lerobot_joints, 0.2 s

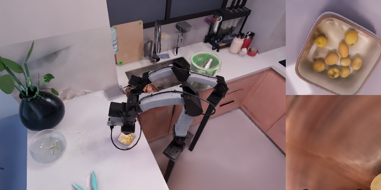R joints 34 168 138 -36 0 45, 513 91 -118, 33 22 -92, -15 -95 -28, 31. L joints 38 85 68 -61 0 -4, 233 433 133, 15 12 -98, 68 -74 2, 29. Camera -139 727 969, 43 -49 -76, -75 -66 0
{"right_j1.pos": 33.6, "right_j2.pos": 168.5, "right_j3.pos": 137.9, "right_j4.pos": -36.0, "right_j5.pos": -0.1, "right_j6.pos": 44.9, "right_grip.pos": 32, "left_j1.pos": 38.4, "left_j2.pos": 85.4, "left_j3.pos": 67.5, "left_j4.pos": -61.0, "left_j5.pos": 0.5, "left_j6.pos": -4.2, "left_grip.pos": 30}

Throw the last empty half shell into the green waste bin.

{"right_j1.pos": 33.4, "right_j2.pos": 168.4, "right_j3.pos": 137.8, "right_j4.pos": -37.1, "right_j5.pos": -0.2, "right_j6.pos": 44.8, "right_grip.pos": 32, "left_j1.pos": 38.4, "left_j2.pos": 85.4, "left_j3.pos": 67.5, "left_j4.pos": -61.0, "left_j5.pos": 0.5, "left_j6.pos": -4.2, "left_grip.pos": 30}
